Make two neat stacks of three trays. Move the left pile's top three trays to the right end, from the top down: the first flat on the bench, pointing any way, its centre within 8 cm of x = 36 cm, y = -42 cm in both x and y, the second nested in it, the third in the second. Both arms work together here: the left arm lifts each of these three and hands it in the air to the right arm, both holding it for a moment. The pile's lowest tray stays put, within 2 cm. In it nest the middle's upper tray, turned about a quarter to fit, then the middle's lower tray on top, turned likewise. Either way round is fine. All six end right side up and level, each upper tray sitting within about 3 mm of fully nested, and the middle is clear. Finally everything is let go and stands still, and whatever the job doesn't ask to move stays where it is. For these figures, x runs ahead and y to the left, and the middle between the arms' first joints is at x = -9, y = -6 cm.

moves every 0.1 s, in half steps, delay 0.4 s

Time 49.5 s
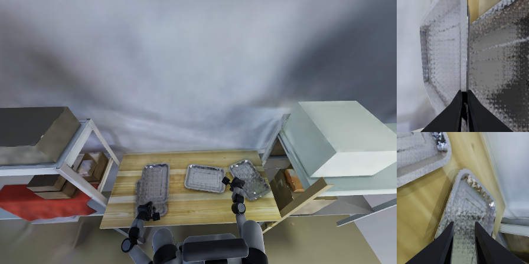C547 R569769381499554584541423549022e572751251 L426777344527541587503590457006e466751242

R470498496506464498500 L549486543500534500495
R470494498506464500500 L555486544500534502495
R482494501504476500500 L534488528500522504495
R486488503504480498500 L534488528498518504495e465484522
R476486500506474498500e519492519 L544492531498522502495e460480528
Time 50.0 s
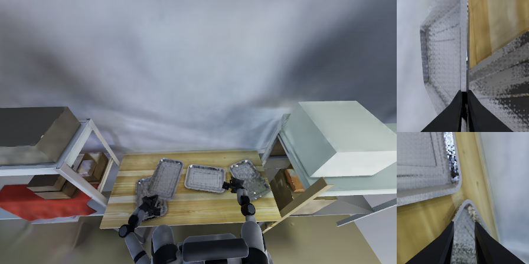C547 R560768378467548581521420556022e582747250 L438774355555539574491591459006e450748250

R480490501504476498500e517494521 L548490533498522502495
R480490503504476498500 L540482535502518504495
R474490500504472498500 L550488535500522504495
R478490501504474498500 L552494531498522504495
R476488500502474498500 L550492531498520506495
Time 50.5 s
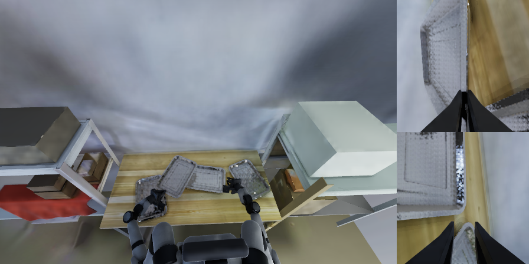C547 R555766378453546575510418556022e588745252 L450772361567539563483591462006e443745258

R470490498502472498500 L550492533498520506495e477476545
R472490498504474498500 L552490531500520506495e477474547
R472488498504476496500 L548488533500518504495
R468488498502474496500 L546486539500514504495
R470486498502474498500 L548486537502516504495
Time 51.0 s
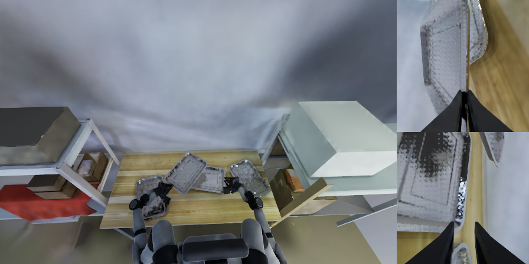C547 R548765377436544562494416554022e594741260 L466769369578541548473590466006e440741270

R474486500502476498500 L554486532502516502495
R476488498502478496500 L546488529500514504495e499476546
R476488498502480496500 L543490525500512502495e495474540
R482490501502486498500 L531488522500508502495
R486494501500490498500 L515494521500504502495
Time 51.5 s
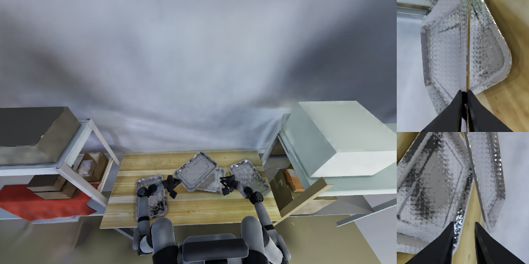C547 R542763375426545549483415551022e598738267 L476767376582543538467589470006e439737280

R484494497500488498500 L505500512
R484492499502486498500 L504500506
R484490501502486498500 Le486490499
R486492501500488498500 Le484488499
R486492499500490498500 L496502504
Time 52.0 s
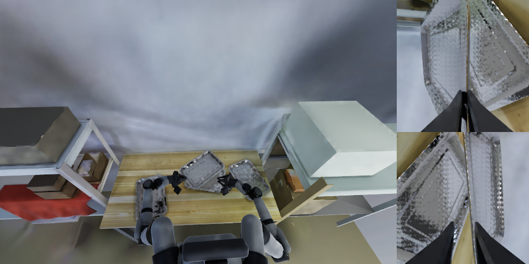C547 R537762374421546540474416547022e599736273 L483766380583545532463589472006e439733288

R486492499502490498500 L490500505
R488492499502490498500 L494500506
R494496502 L496500502
R498496504
hold
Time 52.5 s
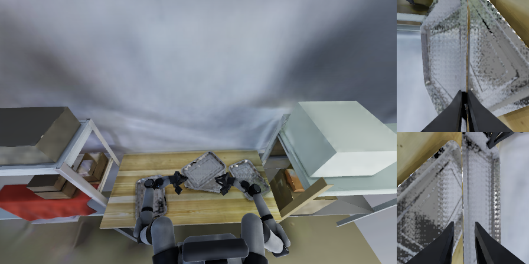C547 R533760373418547532469415543022e600734277 L485766379585543531464589473006e438732289

hold
hold
hold
hold
hold
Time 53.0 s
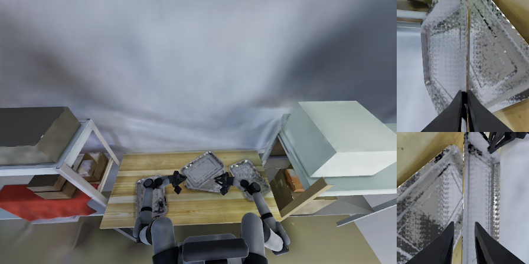C547 R532760373417547530467416542022e600733279 L484766380584544532463589473006e438731288

hold
R489508511
R481518523500500502500
R476520529
R480512527
R482504525504498504500
R489500515
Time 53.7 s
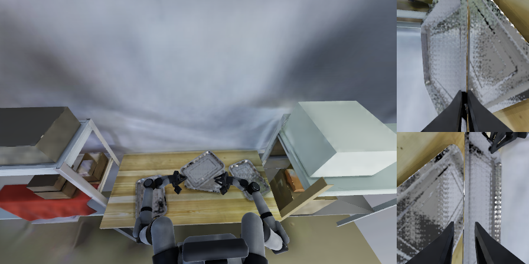C547 R530763375417548529466416543022e598734281 L484766380584544532464589473006e438731288

R491502511
R491504511
R489504513
R489504513
R489504511
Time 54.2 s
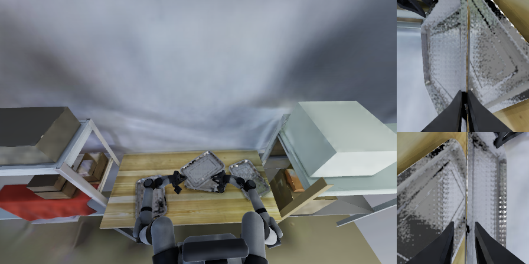C547 R527766379416547528467416542022e593735287 L484766380584544531464589473006e438731288

R489504509
R494500506502500502478
R496498504502500502478
R498498504502500500491
R498500502502500500495
